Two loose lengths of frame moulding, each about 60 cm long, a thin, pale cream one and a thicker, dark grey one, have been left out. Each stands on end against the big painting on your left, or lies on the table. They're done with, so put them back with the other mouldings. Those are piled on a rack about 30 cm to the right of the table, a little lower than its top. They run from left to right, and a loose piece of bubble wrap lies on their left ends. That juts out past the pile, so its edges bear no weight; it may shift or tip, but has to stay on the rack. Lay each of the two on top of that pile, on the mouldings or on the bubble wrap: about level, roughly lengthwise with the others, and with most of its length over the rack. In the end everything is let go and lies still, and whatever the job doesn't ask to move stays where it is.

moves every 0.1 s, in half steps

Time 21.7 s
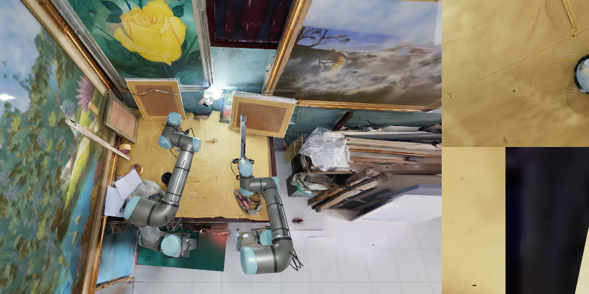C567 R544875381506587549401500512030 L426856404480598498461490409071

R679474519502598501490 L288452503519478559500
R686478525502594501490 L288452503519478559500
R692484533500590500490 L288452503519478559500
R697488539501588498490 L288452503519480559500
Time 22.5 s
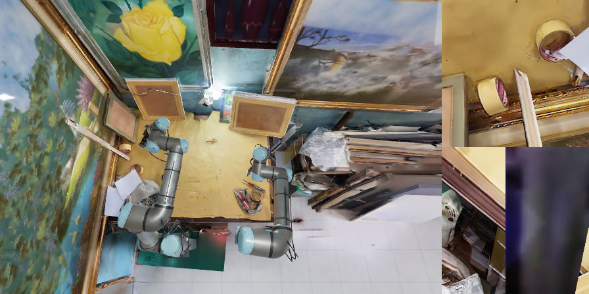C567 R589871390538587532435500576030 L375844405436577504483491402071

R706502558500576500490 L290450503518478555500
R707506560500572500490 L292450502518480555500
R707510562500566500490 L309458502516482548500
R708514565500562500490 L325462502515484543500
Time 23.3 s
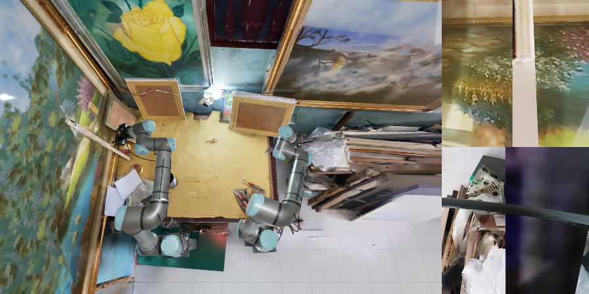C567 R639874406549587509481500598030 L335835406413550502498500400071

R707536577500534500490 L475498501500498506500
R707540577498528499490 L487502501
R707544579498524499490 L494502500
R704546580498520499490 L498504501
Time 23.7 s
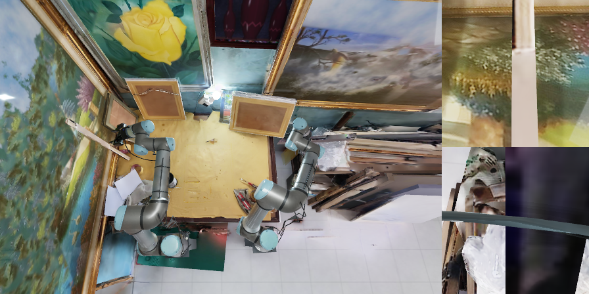C567 R664878416549587503494500600030 L333834405413548502498500400071

R702550582500516500490 L498504501
R699552583500512500490 L499504502
R682548576500510500490 L499504502
R667546570500508500490 L499504502
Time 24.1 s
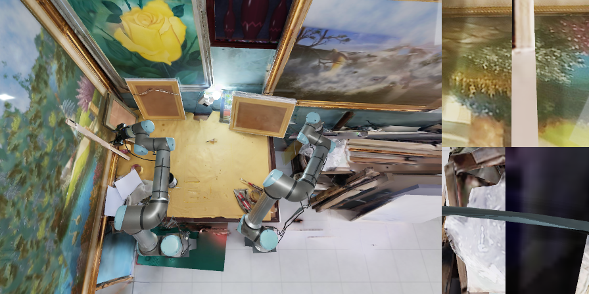C567 R685884425550587500499500600030 L333834405412548502498500400071

R634538555 L499504502
R608530544 L499504502
R571520530
R543512518
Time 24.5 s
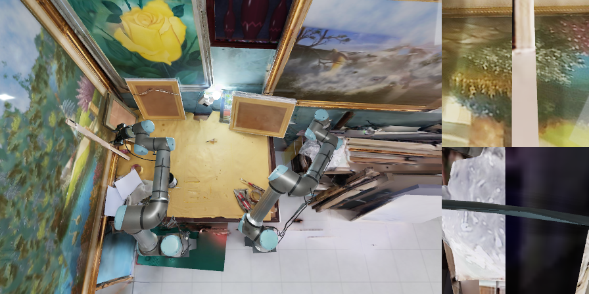C567 R701888432550587499501500600030 L333835406412548501498500400071

R523508508
R512504503
R504502501
hold
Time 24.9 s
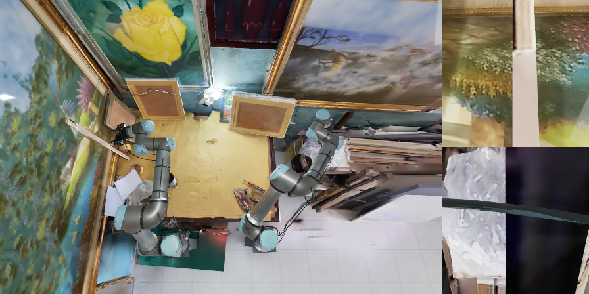C567 R703889433550587499501500600030 L333835406412548501498500400071

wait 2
R511514497 L486506498
R522528496 L471514498
R544556489 L443530497
R564580484499500502490 L418546496
R587610478499500504490 L397558497
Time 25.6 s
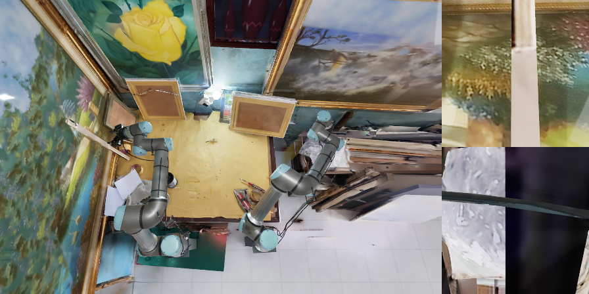C567 R706893432550587499501500600030 L329837406412548502498500400071

R604632474500500506490 L385564498
R617648472500500506490 L390562499
R627658468500500506490 L399556499
R633662470500500506490 L415548500
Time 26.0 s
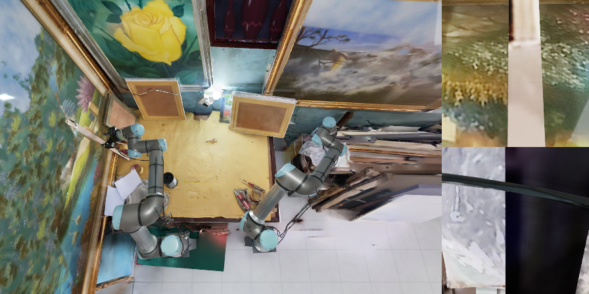C567 R721911429547588499502500600030 L314845405412548501498500400071

R635664468 L430540500
R629664469500500506490 L451528499
R624664469 L469518500
R600654475 L484510500
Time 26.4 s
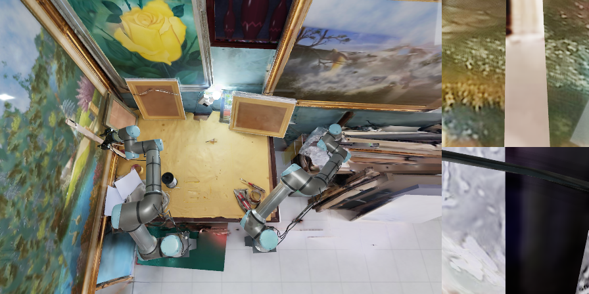C567 R736931425545589499502501600030 L308849405412548501498500400071

R580646480 L492506500
R556628486 L498504501
R536612491
R522592494
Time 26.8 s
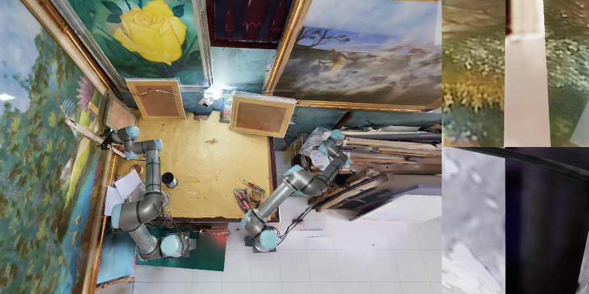C567 R744947423544590499502500600030 L307849405412548501498500400071

R511576497
R507552498
R504534499
R502518499
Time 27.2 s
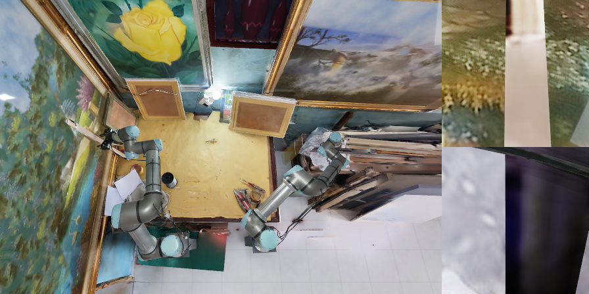C567 R745954423544590499502500600030 L307849405412548501498500400071

R502508501
R502504501
hold
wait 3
R500500500499500502540 L500498500500498500460
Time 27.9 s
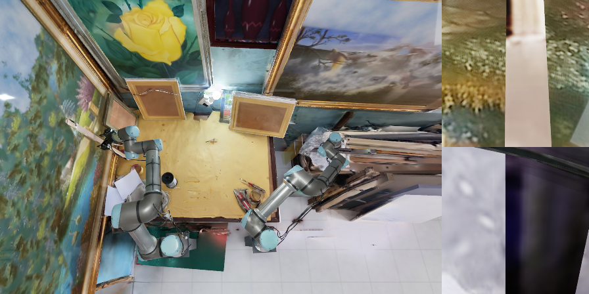C567 R745955423544590499502500600030 L307849405412548502498500400071

R500500500499500502540 L500500500500498500460
R500500500499500502540 L500500500500498500460
R498500499499500502540
R498502499500500500534 L501500498500500500460
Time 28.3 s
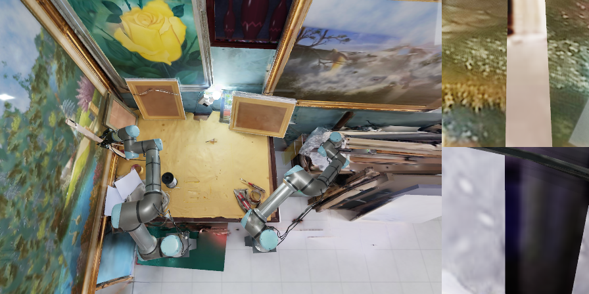C567 R745955423544590499501500600060 L307849406412548501499500400037

R498502499500500500518 L501500498500500500460
L501500498500500500468
L501500498500500500468
L501500498500500500469
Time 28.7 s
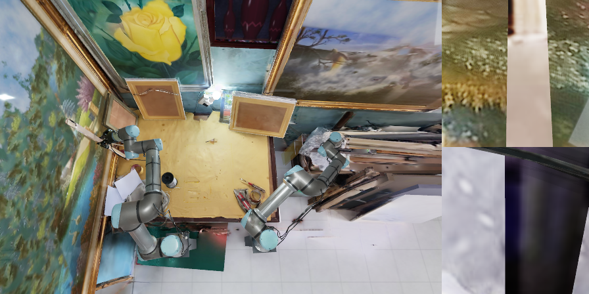C567 R745955423544590499501500600071 L307849406412548501499500400031

L501500498
L501500498
L500500500
L500500500
hold
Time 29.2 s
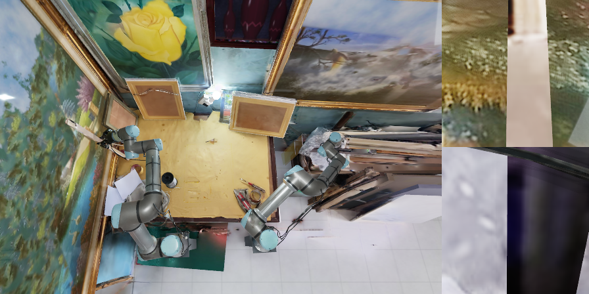C567 R745955423544590499502501600071 L307849405412548501499500400031

R492478500 L513486499
R484462500 L525472499
R463426500 L554442498499502498490
R447398498 L577416498
R416372488500492500500 L619412495498506485490
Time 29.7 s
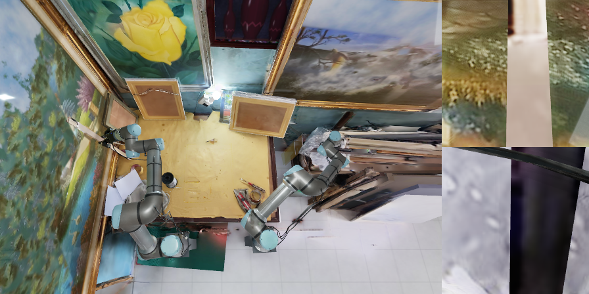C567 R742948423544590499501500600071 L312844405413549501498499400031

R390356477500486500500 L655420492497510474490
R365352461501478498500 L686450488494514459490
R348354450502470499500 L703478485493518448490
R337358443503466497500 L714500481493520440490
